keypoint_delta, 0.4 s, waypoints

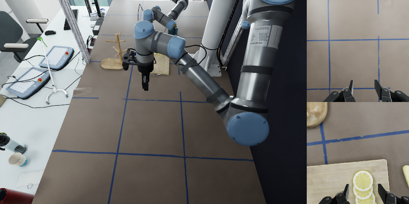R -40 936 1241, 0 100 0, 17 0 99, 72. L -36 655 572, 0 100 0, 5 0 100, 56. Camera 999, 0 82 58, 100 0 0

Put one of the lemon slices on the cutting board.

R499535501500499500499499500 L500500500500500505499500496
